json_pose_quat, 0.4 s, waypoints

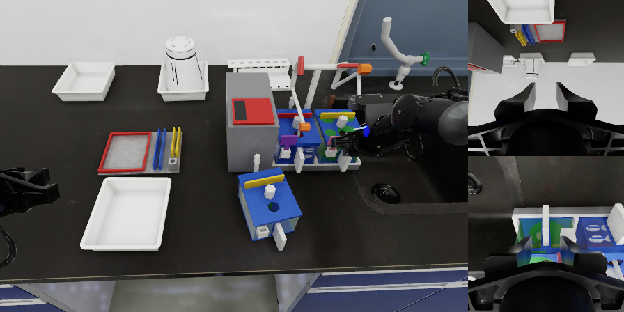R 436 -317 124, 44 1 -90, -1 100 1, 36. L 253 287 270, 84 -7 -54, 7 100 -3, 30. Camera 2 -3 604, 66 -3 -75, -2 -100 3
{"right": {"position": [0.436, -0.317, 0.124], "rotation": [0.228, -0.004, 0.974, 0.005], "gripper": 0.036}, "left": {"position": [0.253, 0.287, 0.270], "rotation": [0.478, 0.022, 0.878, -0.029], "gripper": 0.030}}

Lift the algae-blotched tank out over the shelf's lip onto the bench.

{"right": {"position": [0.434, -0.316, 0.115], "rotation": [0.216, -0.006, 0.976, 0.006], "gripper": 0.037}}
